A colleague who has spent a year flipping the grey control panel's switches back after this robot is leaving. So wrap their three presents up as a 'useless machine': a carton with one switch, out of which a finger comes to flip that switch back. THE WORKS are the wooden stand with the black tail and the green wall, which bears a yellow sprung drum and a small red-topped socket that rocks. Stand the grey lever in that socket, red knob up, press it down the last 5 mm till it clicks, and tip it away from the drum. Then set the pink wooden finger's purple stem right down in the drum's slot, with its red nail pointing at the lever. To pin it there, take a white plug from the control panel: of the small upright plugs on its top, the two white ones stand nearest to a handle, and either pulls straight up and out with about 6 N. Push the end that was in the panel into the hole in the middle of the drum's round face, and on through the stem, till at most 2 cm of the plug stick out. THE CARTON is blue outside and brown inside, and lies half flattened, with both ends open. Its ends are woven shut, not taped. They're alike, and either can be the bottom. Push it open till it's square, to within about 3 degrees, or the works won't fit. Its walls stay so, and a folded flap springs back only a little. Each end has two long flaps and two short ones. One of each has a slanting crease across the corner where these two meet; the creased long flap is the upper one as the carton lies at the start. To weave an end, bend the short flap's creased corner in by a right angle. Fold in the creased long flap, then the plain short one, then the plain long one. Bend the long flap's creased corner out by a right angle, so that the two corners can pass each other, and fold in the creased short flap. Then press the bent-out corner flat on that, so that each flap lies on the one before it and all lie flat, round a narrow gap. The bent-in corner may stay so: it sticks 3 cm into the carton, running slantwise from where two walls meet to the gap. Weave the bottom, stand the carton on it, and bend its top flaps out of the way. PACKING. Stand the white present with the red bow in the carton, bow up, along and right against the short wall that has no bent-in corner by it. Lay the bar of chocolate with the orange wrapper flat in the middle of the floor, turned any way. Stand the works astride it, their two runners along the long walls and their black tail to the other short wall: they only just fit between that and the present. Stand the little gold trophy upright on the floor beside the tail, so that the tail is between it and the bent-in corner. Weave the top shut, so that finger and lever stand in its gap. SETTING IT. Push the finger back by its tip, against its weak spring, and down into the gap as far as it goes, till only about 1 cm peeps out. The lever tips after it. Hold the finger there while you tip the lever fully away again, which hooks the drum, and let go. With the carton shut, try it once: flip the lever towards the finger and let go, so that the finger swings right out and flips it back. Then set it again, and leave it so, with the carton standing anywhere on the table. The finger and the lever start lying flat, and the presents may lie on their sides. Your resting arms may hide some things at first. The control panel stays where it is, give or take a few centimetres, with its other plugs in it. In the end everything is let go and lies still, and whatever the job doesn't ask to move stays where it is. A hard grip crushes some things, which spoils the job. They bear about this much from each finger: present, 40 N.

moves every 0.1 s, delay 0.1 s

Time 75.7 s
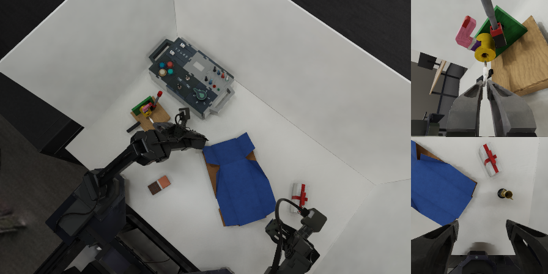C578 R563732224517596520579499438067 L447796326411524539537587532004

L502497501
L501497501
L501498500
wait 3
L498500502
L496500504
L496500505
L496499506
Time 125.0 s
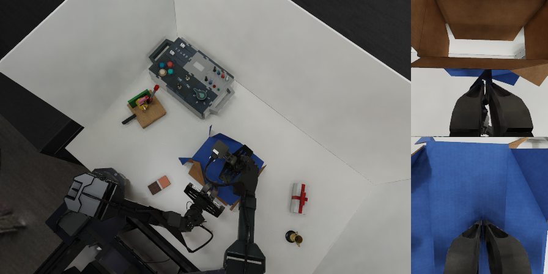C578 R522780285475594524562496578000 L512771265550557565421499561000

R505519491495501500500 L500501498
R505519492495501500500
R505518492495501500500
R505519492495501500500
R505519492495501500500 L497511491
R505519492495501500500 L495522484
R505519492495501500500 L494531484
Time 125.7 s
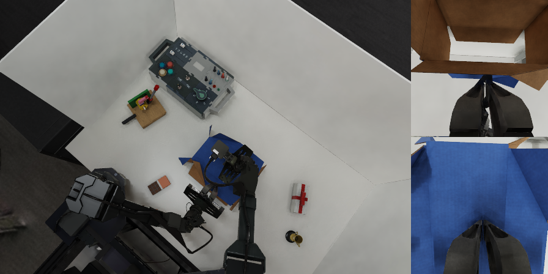C578 R522780285475594524562496578000 L511773263550558565421500561000

R505519491495501500500 L495535490
R505520491495501500500 L501536502
R505519492495501500500 L506536510
R505519492495501500500 L513529519
R505519492495501500500 L517522529
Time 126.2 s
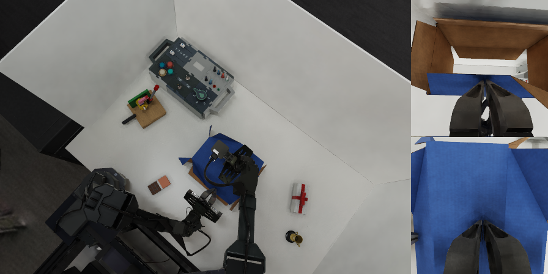C578 R522780285475594524562496578000 L511788260551557564422499563000

R505519492495501500500 L514510523
R505519492495501500500 L508503515
R505519492495501500500 L504499508
R505519492495501500500 L503498507
R505520491495501500500 L503497507
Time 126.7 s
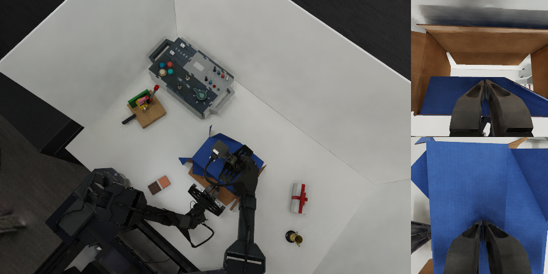C578 R522780285475594524562496578000 L514793265551558564423498563000

R505520491495501500500 L503497507
R505519492495501499500 L503498506
R504518491494501500500 L502498504
R504518490494500500500 L502498503
R504518491494500500500 L501498502
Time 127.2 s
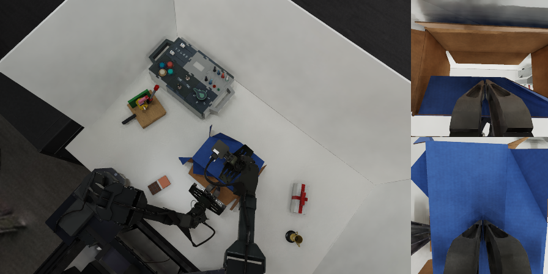C578 R523780285476594525562496578000 L515793265551558564422499563000

R503518491494501500500 L500499503
R503518491494501500500 L500500503
R503518491495500500500 L500500503
R502518491495500500500 L500500503
R502518491494501500500 L500499502
R502517491494500500500
R502518491494500500500
R502518490494500500500
R502518490494500500500 L499485490499499499500
R502519490494500500500 L498470478498499497500
R502519490494500500500 L513455471495499493500
R502519491494500500500 L528447464493501491500
R502519491495501500500 L538450458490502492500
R503518492495501500500 L541453455489502493500
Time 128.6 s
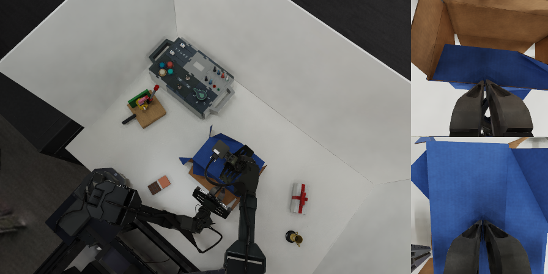C578 R523780285475594524562497578000 L521780262550558564419506558000

R503517492495500500500 L541476447489504499500
R503517492495500500500 L539498441489505505500
R503518492495501500500 L530529443491506511500
R503518492495501500500 L521547448493507514500
R503518492495501500500 L511557455495507515500
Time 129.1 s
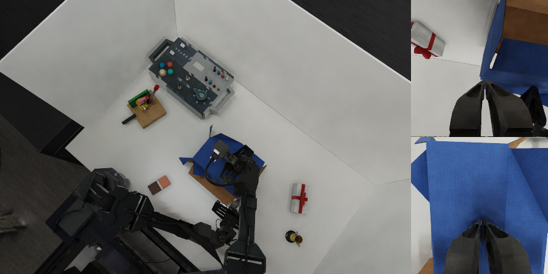C578 R523780285475594524562497578000 L537777248547568556418509557000

R503518492495501500500 L505560459497507515500
R503518492495501500500 L501538466498506509500
R503518492495501500500 L500517473498505503500
R503518492495500500500 L500501477498504500500
R503518492495500500500 L500497478499505499500
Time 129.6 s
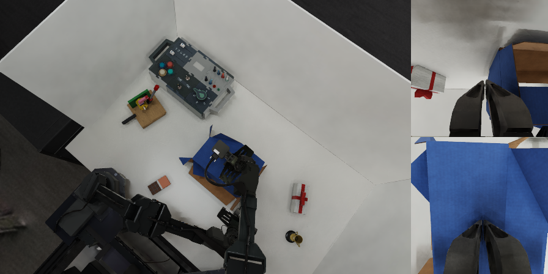C578 R523780285475594524562497578000 L539796242537576553419498559000

R503518492495501500500 L499498479499505499500
R503518492495501500500 L499497479499505499500
R503518492495501500500 L499498483499504500500
R503518492495501500500 L499498489
R503518492495501500500 L500498496
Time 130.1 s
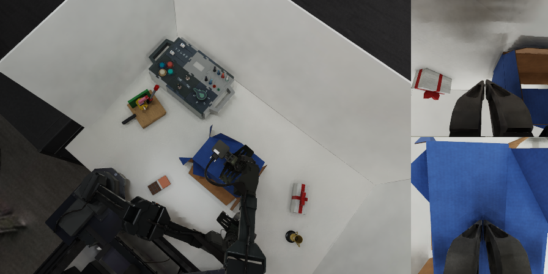C578 R523780285475594524562497578000 L539796237539577551421498562000

R503518492495501500500 L501497499
R503518492495501500500 L501497500
R503518492495501500500 L501497500
R503518492495501500500 L501497500
R503518492495501500500 L501498500
R502518492495500500500 L501498500
R503518492495501500500
R503518492495501500500
R503518492495501500500
R503518492495501500500
R502518492495500500500
R502518492495500500500
R503517492495501500500
R503517492495501500500
R503517492495501500500
R502518492495501500500
R502518492495501500500 L490499509
R502517492495501500500 L481498519
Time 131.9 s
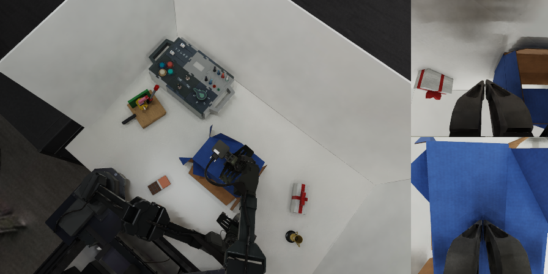C578 R523780285475594524562497578000 L538795236539577551422499562000

R502518492495500500500 L472500525
R502518492495501500500 L468502528
R502517492495501500500 L473503533
R502517492495501500500 L477504537
R502518492495501500500 L489505542
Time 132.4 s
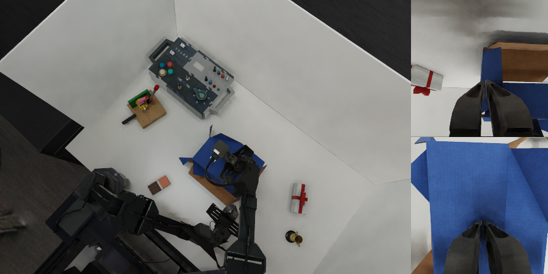C578 R523780285475594524562497578000 L529793245541577550423500563000

R502518492495501500500 L498505544
R502518492495500500500 L499506531
R502518492495500500500 L497506521501498502500
R502517491495501500500 L496506514501498502500
R502518491495501500500 L495507514501498502500
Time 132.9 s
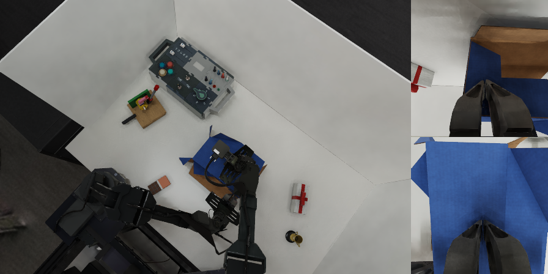C578 R523780285475594524562496578000 L529792254542577549423501564000

R502517492495500500500 L496506513501498502500
R502518492495500500500 L496506513502498502500
R501518491495500500500 L496505510
R501518491494501500500 L496505509
R501518491494501500500 L498504506
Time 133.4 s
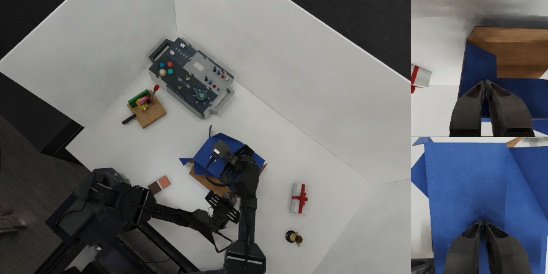C578 R523780285476594525562496578000 L528793256541577550422500563000

R501517491494500500500 L499504504
R501517490494500500500 L499503503
R501517491494500500500 L499503503
R501517491494500500500 L500502503
R501518491494500500500 L500502503
R501518490494500500500 L499503502
R501518490494500500500 L500502502
R501519490494500500500 L500502501
R501519490494500500500 L484511493
R501519490494500500500 L468519484
R501519490494500500500 L456531484
R501519490494500500500 L453537481499504499500
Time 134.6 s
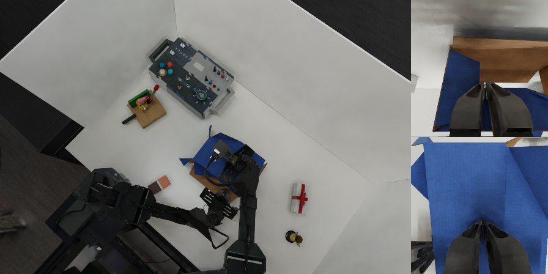C578 R524780285476594525562495578000 L521798259536576554419498559000

R500520490494500501500 L465541485499505499500
R500520490494500501500 L478545490499506500500
R501519490494501500500 L489533490499505501500
R501519491495500500500 L494517488499505502500
R500519490494500500500 L495507487499503502500
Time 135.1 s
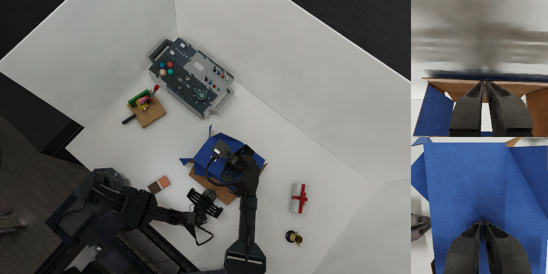C578 R524780285476594525562496578000 L510813259539576552420500560000

R500519490494500500500 L496505488499503501500
R500520490494500500500 L496505487499503501500
R500520490494500500500 L496505487499503501500
R500519490495500500500 L497504489
R500519490494500500500 L498502490
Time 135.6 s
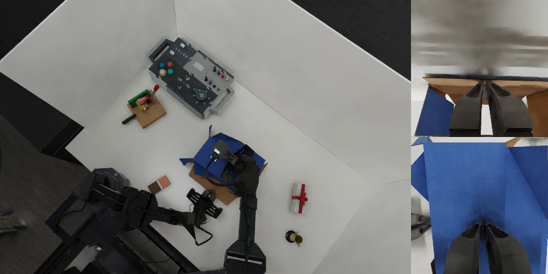C578 R524780285476594525562496578000 L510814259539576552421499561000

R500520490494500500500 L499501493
R500519490494500500500 L499500498
R500520490494500500500
R500520490494500500500
R500520490494500500500
R500520490494500500500
R500520490494500500500 L497488496496497499500
R500520490494500500500 L493475491492494499500
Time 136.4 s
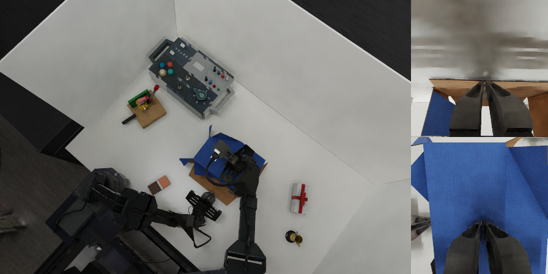C578 R524780285476594525562496578000 L509814256539577551421499561000

R500520490494500500500 L489478482483489497500
R500520490494500500500 L486487474476485495500
R500520490494500500500 L483496470473482495500
R500520490494500500500 L484498468472481494500
R500520490494500500500 L486497468473480494500
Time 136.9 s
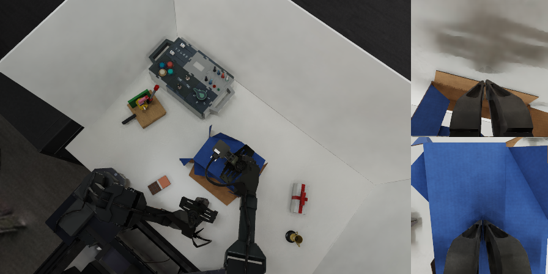C578 R524780285476594525562496578000 L502810248533588535411517541000

R500519491494500500500 L488496468473480494500
R500519491494500500500 L491494467473480494500
R500519490494500500500 L493493467473480494500
R500520490494500500500 L498489462473488491500
R500519490494500500500 L504485457472497488500
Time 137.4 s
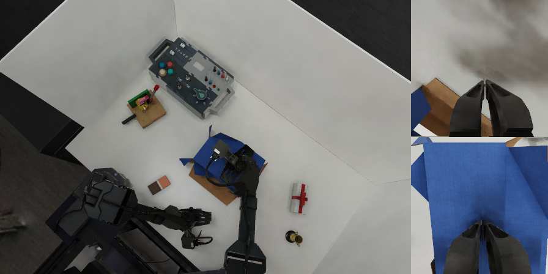C578 R524780285476594525562496578000 L496810235533594508405532503000

R500519490494500500500 L506481451472505485500
R500518491495500500500 L509480458476506483500
R500518491495500500500 L506482466480505488500
R500518491494500500500 L504484469479503491500
R500518490494500500500 L502483469478501491500
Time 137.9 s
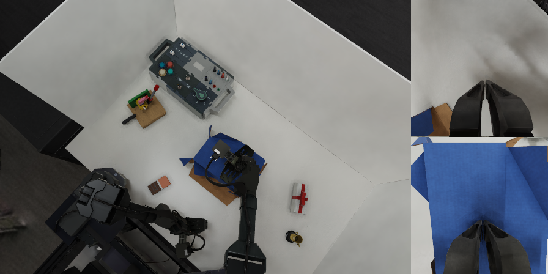C578 R524780285476594525562496578000 L497805218548584475413547490000

R500518490494500500500 L506485478476491493500
R500518491495500500500 L509487488476482497500
R500518491494500500500 L511490496476477499500
R500518491494500500500 L511493501477474500500
R500518491495500500500 L512496507478473500500
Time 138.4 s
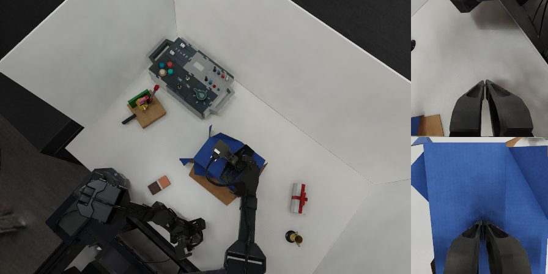C578 R524780285476594525562496578000 L499800211561569460421544457000

R500518490494500500500 L512497510479473500500
R500517491494500500500 L513498516480473499500
R500517491495500500500 L512499519481472498500
R499517491495500500500 L511502526482471497500
R499518491494500501500 L510503529484471496500
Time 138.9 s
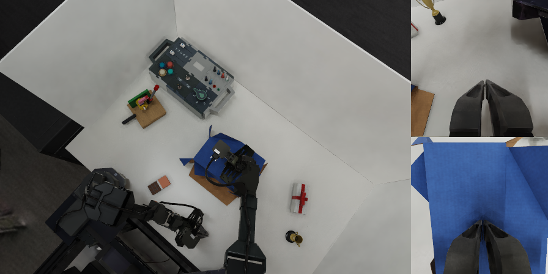C578 R524780285476594524562496578000 L504799217576557469448525418000

R499517491494500501500 L508505536486470495500
R500518491495500500500 L506505540487469494500
R499517491495500500500 L501506545489469493500
R499518491494500500500 L497508548491468493500
R499518491495500500500 L492508553495468492500
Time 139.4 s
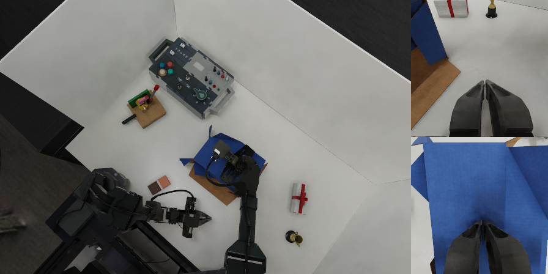C578 R524780285476594524563496578000 L507801234588546497493507400000

R499518491495500500500 L487508556497468491500
R499518491495500500500 L488512555499473491500
R499518491495500500500 L491516553501477493500
R499518491494500500500 L503525547502485496500
R499518491494500500500 L514531543502492497500
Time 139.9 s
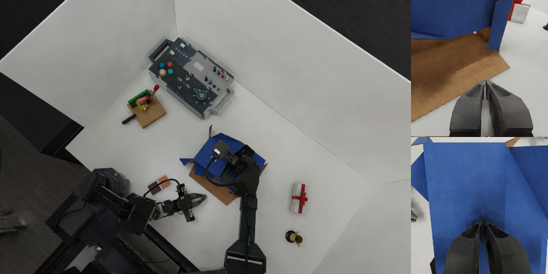C578 R524780285476594524563496578000 L502807255587538531533501406000

R499517491495500500500 L514521527501496498500
R499517491495500500500 L508509514
R499518491494500500500 L503502503
R499518491494500501500 L501502501
R499517491495500500500
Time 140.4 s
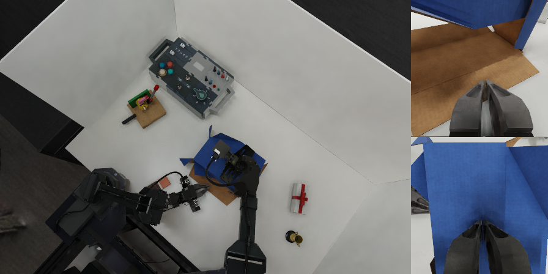C578 R524780285476594524563496578000 L506813264586535536538501408000

R499517492495500500500
R499517492495500500500
R499517491495500500500
R499518491494500500500
R499518491494500500500 L501497499
R499518491495500500500 L504492498
R499517492495500500500 L509484504
R499517491495500501500 L513476511
R499517491495500501500 L517475520
R499518491494500501500 L519479526
R499519491494500500500 L514486520
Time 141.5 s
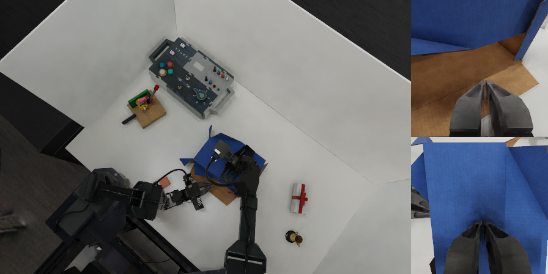C578 R524780285476594524563496578000 L510809267586537535538501407000

R499519491495500500500 L509488509
R499518491495500500500 L506491503
R499518491495500500500 L505491500
R499519491495500500500 L505491501
R499519491495500500500 L505491501
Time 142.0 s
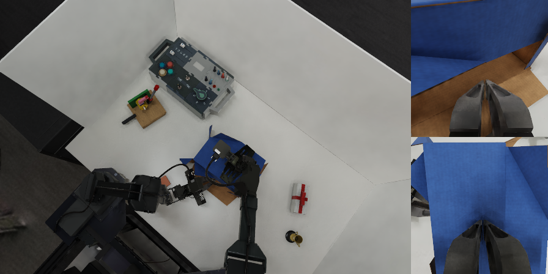C578 R524780285476594524563496578000 L511808270585538536538501408000

R498518491495500500500 L504493501
R498518491495500500500 L502496501
R499519491494500500500 L501498501
R499518491494500500500
R499518491494500500500
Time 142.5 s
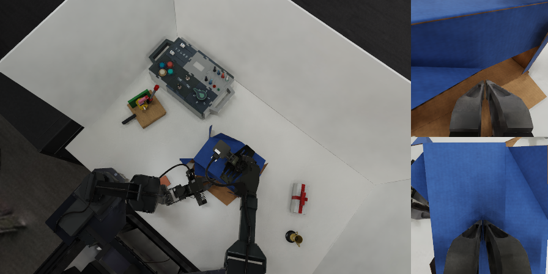C578 R524780285476594525563496578000 L512806270586536536538501408000

R499518491495500500500
R499517491495500500500
R498517492495500500500 L485500482
R498517492495500500500 L471500463
R499517491494500500500 L463500449499501500500
R499517491494500500500 L461501448498500500500
R499518491494500500500 L473500478493489499500
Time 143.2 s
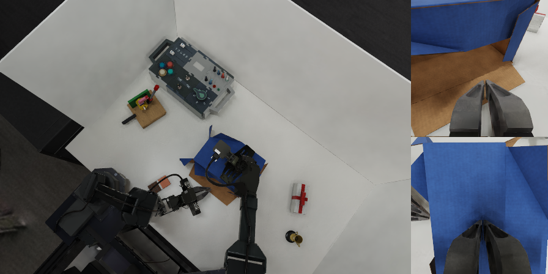C578 R524780285476594524563496578000 L505805258587535536538500408000

R499517492495500500500 L487499502488479497500
R499517492495500500500 L495499519484473495500
R498517492495500501500 L498500519481472494500
R498517491495500501500 L498501515480473493500
R498517491494500501500 L498501512479473493500
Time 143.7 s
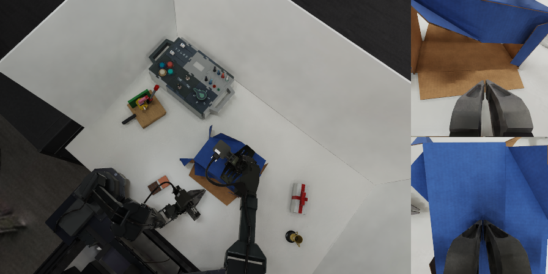C578 R524780285476594524563496578000 L501804259575538554564480426000

R498518492494500500500 L498503508479474493500
R498518492495500500500 L498503506478474493500
R498517492495500500500 L498505501478475492514
R498518491495500501500 L497505498477475492514
R498518492495500501500 L499505493477476491526
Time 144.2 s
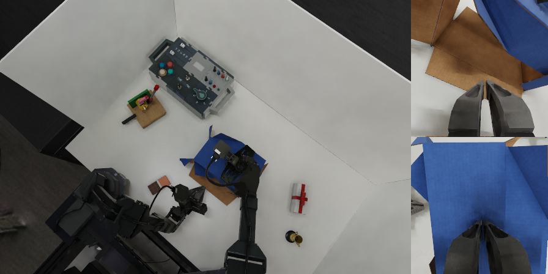C578 R524780285476594524563496578000 L500804262556550567582453466006

R498517492495500500500 L499505491476476491518
R499518492495500500500 L502504487476477491510
R498518492495499500500 L503503484476478491500
R498519491494500500500 L505502480475478490500
R498518492495500500500 L506502478475478490500
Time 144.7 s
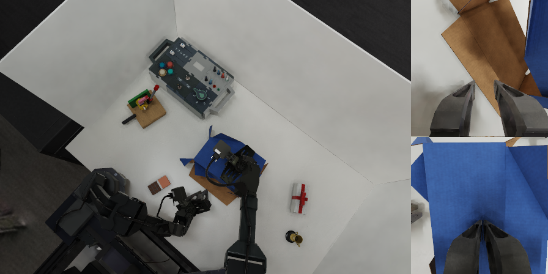C578 R524780285476594524563496578000 L500806257540566563577438515025

R498519491495500501500 L508500474475479490500
R498518491495499500500 L510498473475479490500
R498518492495500500500 L515500479477482491500
R498519491495500500500 L518503486480485492500
R498518492495500501500 L523512508488490495500
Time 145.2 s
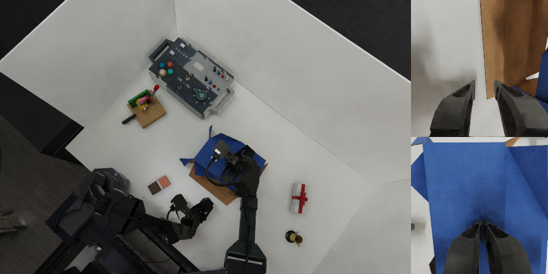C578 R524780285476594524563496578000 L504806247534581549557442557025

R498518492495499500500 L528520524494495498500
R498518492495500500500 L519519522
R498518492495500500500 L508513511
R498519492495500500500 L502508499
R498519492495499500500 L501506496
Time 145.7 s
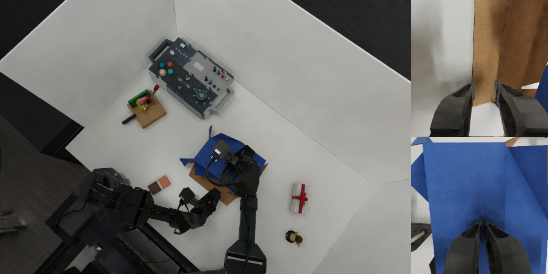C578 R524780285476594524563496578000 L512809254533583545550445567025

R498518492495499500500 L501506496
R498518492495500500500 L500506496
R498518492495500500500 L500504496
R498518492495499500500 L500502497
R498517492495499500500 L500501498
